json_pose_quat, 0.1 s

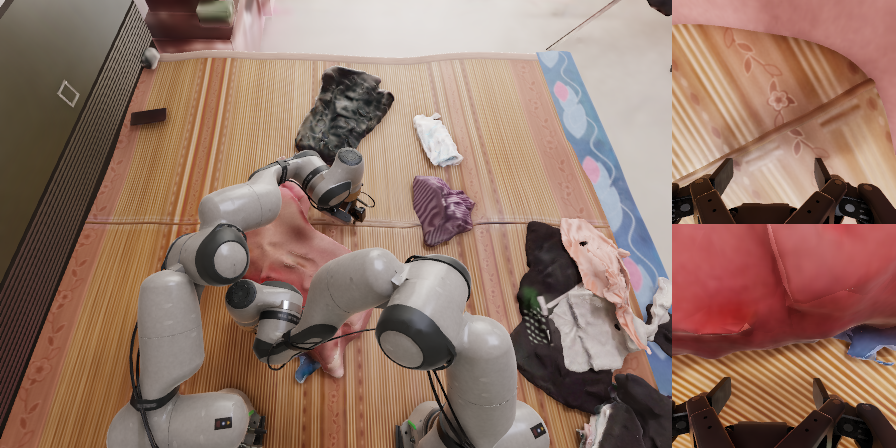R 242 241 21, -5 7 -100, -74 -67 0, 89. L 651 -7 25, -2 2 -100, 45 89 1, 89. Camera 75 5 1134, 44 1 -90, 6 -100 2
{"right": {"position": [0.242, 0.241, 0.021], "rotation": [0.019, -0.912, 0.407, 0.038], "gripper": 0.089}, "left": {"position": [0.651, -0.007, 0.025], "rotation": [0.010, -0.230, -0.973, -0.006], "gripper": 0.089}}

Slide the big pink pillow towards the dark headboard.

{"right": {"position": [0.247, 0.225, 0.016], "rotation": [0.015, -0.930, 0.366, 0.042]}, "left": {"position": [0.648, 0.017, 0.026], "rotation": [0.002, -0.208, -0.978, 0.000]}}
